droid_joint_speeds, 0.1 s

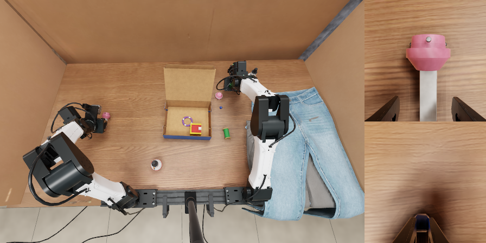R joints 2 138 101 -23 2 4, 570 -250 17, 50 -4 -86, -7 -100 0, 10. L joints 36 107 58 -17 18 37, 354 435 44, 49 -3 -87, -9 -100 -2, 45. Camera 43 25 826, 36 0 -93, -3 -100 -1

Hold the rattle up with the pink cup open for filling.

[0.00, 0.00, 0.00, 0.00, 0.00, 0.00, 1.00, -0.02, 0.09, 0.05, 0.01, 0.00, 0.00, 0.52]
